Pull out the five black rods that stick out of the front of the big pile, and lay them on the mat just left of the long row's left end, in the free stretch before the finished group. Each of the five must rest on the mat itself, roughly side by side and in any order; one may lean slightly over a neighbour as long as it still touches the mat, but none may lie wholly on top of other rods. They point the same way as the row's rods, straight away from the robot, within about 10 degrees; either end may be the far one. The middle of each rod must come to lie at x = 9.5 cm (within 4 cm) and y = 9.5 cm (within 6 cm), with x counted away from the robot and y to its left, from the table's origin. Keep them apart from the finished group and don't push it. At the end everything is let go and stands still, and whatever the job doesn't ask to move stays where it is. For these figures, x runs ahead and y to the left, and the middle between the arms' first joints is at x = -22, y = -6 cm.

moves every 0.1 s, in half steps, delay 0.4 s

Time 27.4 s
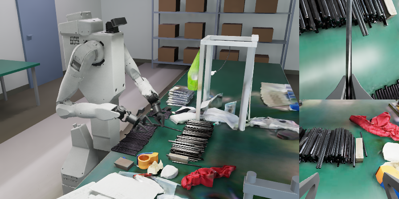C520 R504685624588536468465503406089e357676686 L522702673533575442441469426007e477669809

L449528625506482500493e419462599
L437530627506482500493e421448605
L436536636508482499493e424436608
L438538639508482499493e428426607
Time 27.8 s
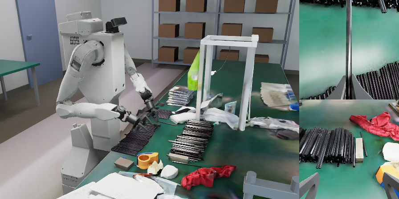C520 R504685624588536468465503406089e357676686 L515704694539575447449470419007e466665828

L436540636508482499493e430422600
L431544633508482499493e431418593
L428554618508486499493e435430574
L428560600506488500493e439440560
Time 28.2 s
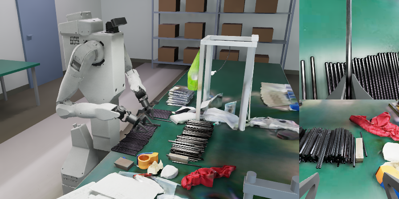C520 R504685624588536468465503406089e357676686 L506708713545576453458472414007e454657842

L440564575504492501493e448462538
L451566552e458480519
L473552525
L488536509
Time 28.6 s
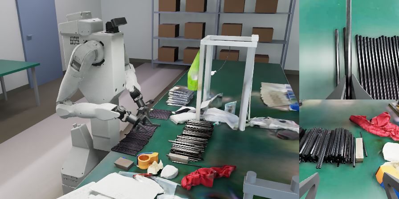C520 R504685624588536468465503406089e357676686 L497714730550577460466475409007e444648853

L508512497
L505504496
L502502499502500499514e485508495
L502502499502500499509e485508495
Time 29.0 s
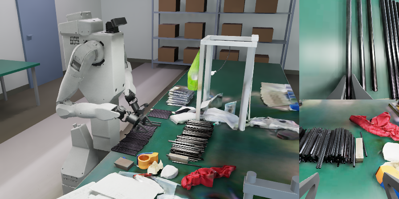C520 R504685624588536468465503406089e357676686 L489724737549578462467476409007e438644857

L501502497500500500506
L494504500
L494504502
hold
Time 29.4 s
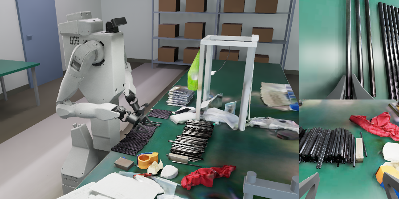C520 R504685624588536468465503406089e357676686 L493723736552577462468476408016e438645856

hold
hold
hold
hold
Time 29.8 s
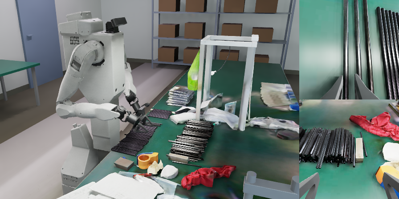C520 R504685624588536468465503406089e357676686 L491723736551577461467476409016e437646856

L505482496
L509462495
L526446465
L538436433496500499500e488552455
L548446404491500499524e480584422
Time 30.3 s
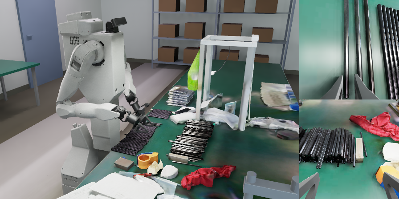C520 R504685624588536468465503406089e357676686 L491724736550578462467476409016e437646855

L548454385487498498524
L542468376489498500513e487600381
L549474376492498501500e489598368
L553482375492498501500e489594357
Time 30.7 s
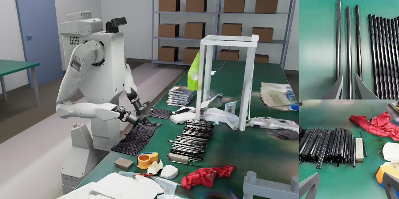C520 R504685624588536468465503406089e357676686 L497715728549578462467476409026e436653849

L559482364492498501500e494590343
L562482354492498501500e498584329
L570480345491498499500e504578318
L571480338489498500500e507568308
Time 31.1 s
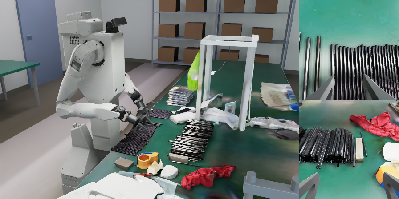C520 R504685624588536468465503406089e357676686 L502711708548577457467471410039e434668831

L571482332490498502500e512558302
L571484326490498502500e517546298
L574482322490498502500e522534296
L574484322492500501500e527524299
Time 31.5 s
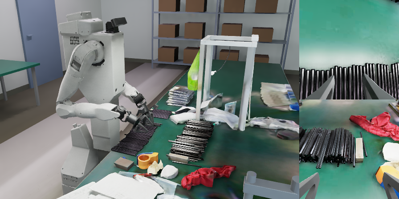C520 R504685624588536468465503406089e357676686 L509711690548576455468468411039e433678810

L573484320494500500500e535512302
L565484338e536502323
L558482356e536494347
L543482391e529492387
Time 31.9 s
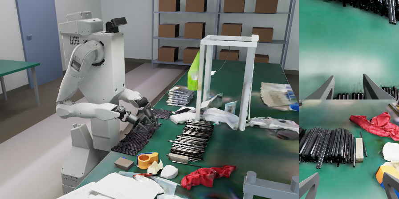C520 R504685624588536468465503406089e357676686 L518711671548575454469466411039e435684786

L531484427e523492428
L516490469
L510498498
L505504507
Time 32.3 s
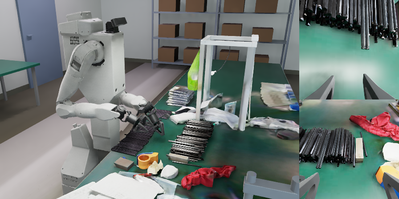C520 R504685624588536468465503406089e357676686 L526710648548575453469464412039e439685765

L505502507
L505502507
L504502505
L504502505
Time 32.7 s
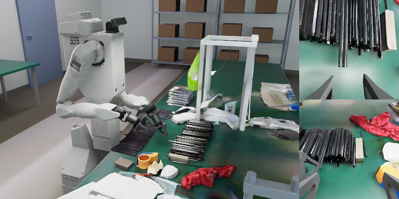C520 R504685624588536468465503406089e357676686 L529707643548573452469463412039e441684757

L503500503
hold
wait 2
L512506493502500499500
L526512489506500498500
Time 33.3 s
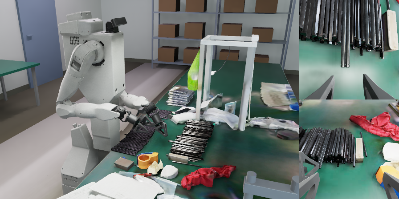C520 R504685624588536468465503406089e357676686 L529708644548573452469463412039e442684757

L538520482521500493500
L546514479531500487500
L539506471526502489500
L523508468518504491500
L515512482511502496500e508492469
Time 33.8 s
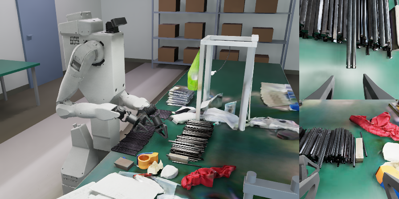C520 R504685624588536468465503406089e357676686 L533714645549576459469471409039e444683755

L509512488e497496480
L497510491
L495504491
L495500493498500501461
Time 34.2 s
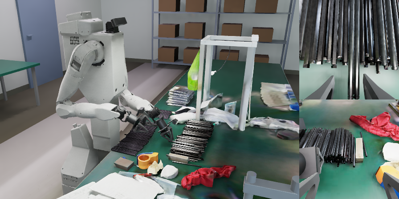C520 R504685624588536468465503406089e357676686 L540715641555578470466488407039e451681749

L496498495497500499461
L497498497500500500476
L498500501502498499486
L499500498500498500486
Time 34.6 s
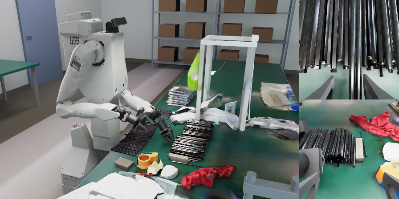C520 R504685624588536468465503406089e357676686 L540716640554578469466487407024e451681747

L501500502502500499486
L499496503498500501490
L499490503494500502490
L493480505487500505490
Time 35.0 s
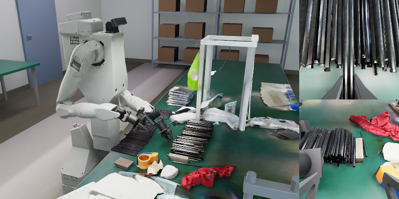C520 R504685624588536468465503406089e357676686 L539716639554578469465487407015e451681747

L488474509483500506490
L485472512483500506490
L483474511482500504490
L486482503486500503490
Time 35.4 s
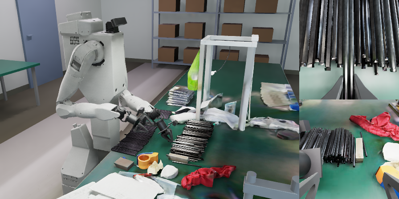C520 R504685624588536468465503406089e357676686 L539715639553578466466483407014e449681748

L495490498494502500490
L501494496
L502490493
L503488490
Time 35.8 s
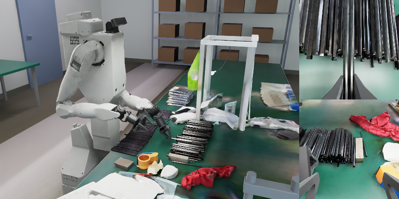C520 R504685624588536468465503406089e357676686 L536712642551577461468475409014e446683751

L503488490
L502490495
L501494497
hold
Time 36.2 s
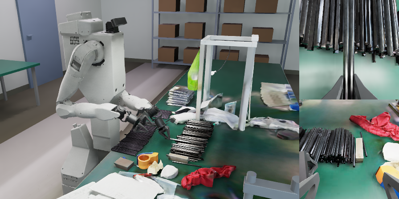C520 R504685624588536468465503406089e357676686 L535713643550577460468474409014e445683752

hold
hold
L491490516
L481482535
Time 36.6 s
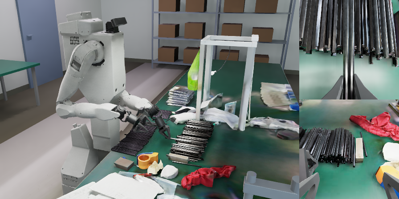C520 R504685624588536468465503406089e357676686 L535712642550577459467473409014e445683752

L466476570
L454480597
L446494615
L445498620e418506585
L448500621e416500586
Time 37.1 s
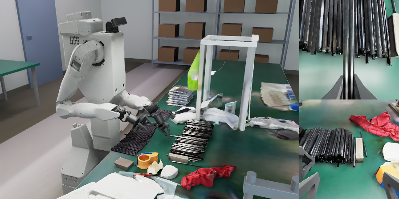C520 R504685624588536468465503406089e357676686 L533705646551574457466471410014e442684758

L447504623501498504490
L445510618
L448518621
L454524627507500502490
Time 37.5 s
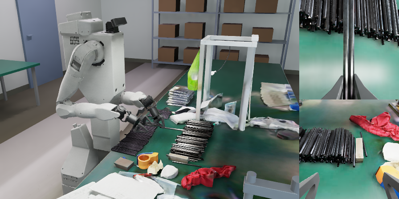C520 R504685624588536468465503406089e357676686 L525702669551575459467473410014e430685774

L456524624507500502490
L454526621
L452528621
L451532622506502500490
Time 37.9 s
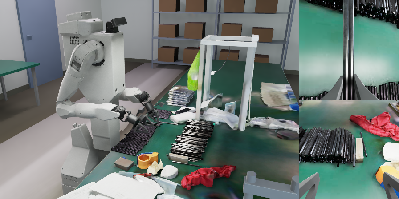C520 R504685624588536468465503406089e357676686 L516703692550576459468473410014e418681794

L448534621507502502490
L445536613505502502490
L446538611
L442546591505500502490
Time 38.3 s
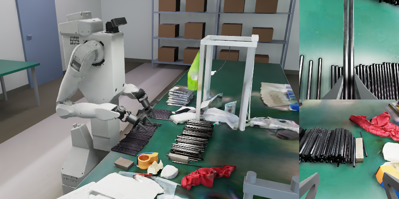C520 R504685624588536468465503406089e357676686 L509707715550576459468473409014e409672817

L442554581507500502490
L453556551
L465556534
L485542516
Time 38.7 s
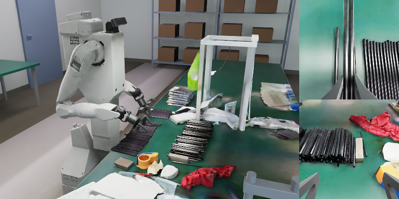C520 R504685624588536468465503406089e357676686 L500713735550577460468474409014e403658836

L494530506e514496510
L497518503e517498513
L499508504
L499504504500500500514
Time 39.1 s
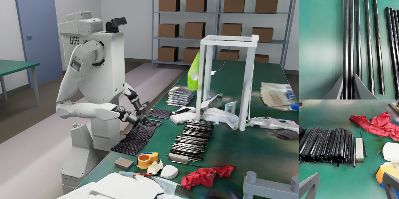C520 R504685624588536468465503406089e357676686 L493723742549578462468476409014e399651843

L499504504500500500510
L497506503503500501508
L498506505
hold
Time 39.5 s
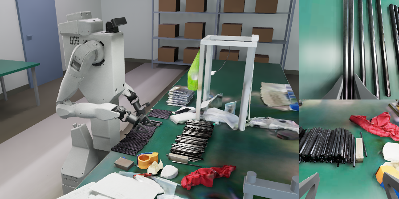C520 R504685624588536468465503406089e357676686 L493724742550578461468475409015e401650844

hold
hold
hold
hold
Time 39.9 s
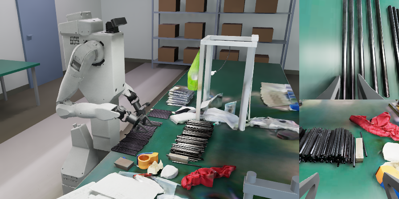C520 R504685624588536468465503406089e357676686 L493724742550577461467475409023e401650845

hold
L499480504
L502462510
L502432518
L503414525
L494418524e510452545
L492430520e512452545
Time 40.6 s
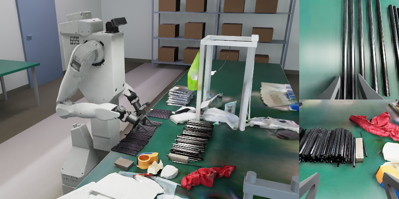C520 R504685624588536468465503406089e357676686 L494721742550578461467475409023e401649846

L493452517
L497466514
L493486505
L494498502
